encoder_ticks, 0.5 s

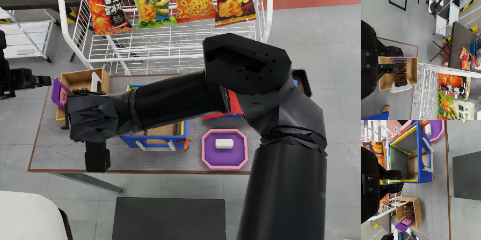R joints -92 -16 108 -108 35 14 78, 439 50 175, 43 -2 -90, 4 100 0, 6. L joints -48 53 -41 -88 113 55 55, 563 332 163, 47 4 -88, 8 -100 0, 17. Camera 135 -192 839, 37 11 -92, 0 -99 -12
1006,1863,3282,816,2444,2209,2935,6,1503,2646,1581,1049,3335,2675,2677,17

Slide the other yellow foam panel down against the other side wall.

1014,1864,3283,823,2449,2209,2931,0,1503,2646,1581,1049,3335,2675,2677,18
